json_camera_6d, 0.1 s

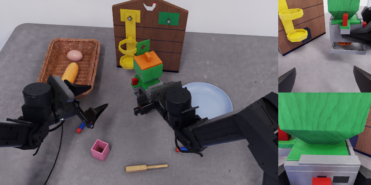R 31 -15 832, -44 -52 73, 89 -35 29, 60. L -126 14 792, 73 -31 61, 63 63 -44, 82. Camera 743, 0 -64 -77
{"right": {"position": [0.031, -0.015, 0.832], "rotation": [-0.105, -0.778, -0.620, 0.893, -0.348, 0.286], "gripper": 0.060}, "left": {"position": [-0.126, 0.014, 0.792], "rotation": [0.249, -0.711, -0.658, 0.635, 0.633, -0.444], "gripper": 0.082}}

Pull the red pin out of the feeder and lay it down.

{"right": {"position": [-0.017, 0.014, 0.841], "rotation": [-0.109, -0.768, -0.631, 0.863, -0.389, 0.324], "gripper": 0.018}, "left": {"position": [-0.134, 0.038, 0.777], "rotation": [0.245, -0.725, -0.644, 0.520, 0.659, -0.544], "gripper": 0.082}}
